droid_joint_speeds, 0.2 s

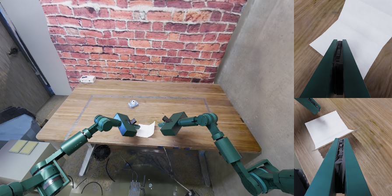R joints -72 85 83 -90 31 67 -31, 555 -86 107, 43 56 -71, 79 -61 0, 0. L joints 48 93 -60 -55 -35 50 23, 580 60 51, 36 -61 -70, -86 -51 0, 0. Torso joints 43. Base. Camera 60 -1 770, 75 0 -66, 0 -100 0

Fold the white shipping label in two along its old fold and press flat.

[0.00, 0.00, 0.00, 0.00, 0.00, 0.01, 0.00, 1.00, 0.00, 0.00, -0.01, 0.00, 0.00, 0.00, 0.01, 1.00, -0.014, 0.000, 0.000, 0.00]
